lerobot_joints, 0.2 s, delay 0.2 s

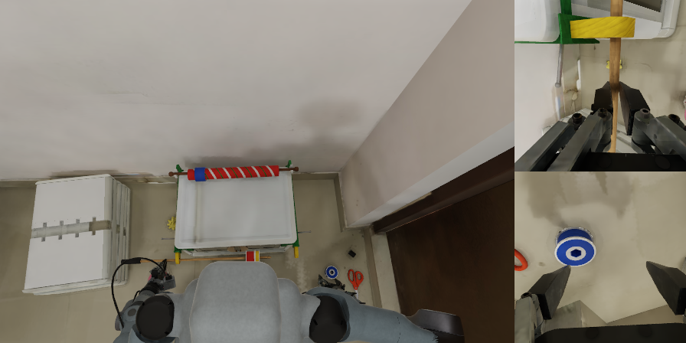R joints -108 14 -12 106 -96 -27 -17, 112 -385 92, 49 6 -87, 20 96 18, 81. L joints 146 -69 -57 -131 55 -7 8, 167 347 274, 71 -5 -71, -71 -3 -71, 10. Camera 65 -25 1568, 37 -1 -93, 0 -100 2
{"right_j1.pos": -108.1, "right_j2.pos": 14.1, "right_j3.pos": -12.2, "right_j4.pos": 105.6, "right_j5.pos": -95.6, "right_j6.pos": -26.5, "right_j7.pos": -16.8, "right_grip.pos": 80, "left_j1.pos": 146.4, "left_j2.pos": -69.4, "left_j3.pos": -56.8, "left_j4.pos": -131.2, "left_j5.pos": 54.8, "left_j6.pos": -6.8, "left_j7.pos": 8.3, "left_grip.pos": 10}

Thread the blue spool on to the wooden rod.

{"right_j1.pos": -106.3, "right_j2.pos": 17.9, "right_j3.pos": -13.1, "right_j4.pos": 103.3, "right_j5.pos": -101.3, "right_j6.pos": -25.1, "right_j7.pos": -23.9, "right_grip.pos": 81, "left_j1.pos": 146.4, "left_j2.pos": -69.4, "left_j3.pos": -56.8, "left_j4.pos": -131.2, "left_j5.pos": 54.8, "left_j6.pos": -6.8, "left_j7.pos": 8.3, "left_grip.pos": 0}
